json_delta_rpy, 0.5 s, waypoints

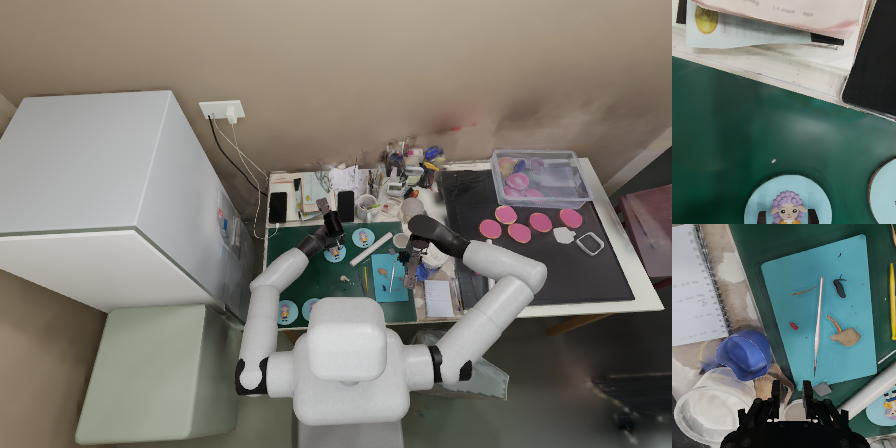R 396 -255 130, 1 1 -100, 28 96 1, 21. L 527 26 41, 14 3 -99, 30 -95 1, 41. Camera -90 19 1364, 48 -1 -88, -6 -100 -2

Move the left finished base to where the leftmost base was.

{"right": {"position": {"x": 0.2, "y": -0.3, "z": 0.3}, "rotation": {"roll": 0.1, "pitch": 0.0, "yaw": 0.0}, "grip": 0.29}, "left": {"position": {"x": 3.6, "y": 0.9, "z": -14.3}, "rotation": {"roll": 0.3, "pitch": 0.2, "yaw": -0.1}, "grip": 0.60}}
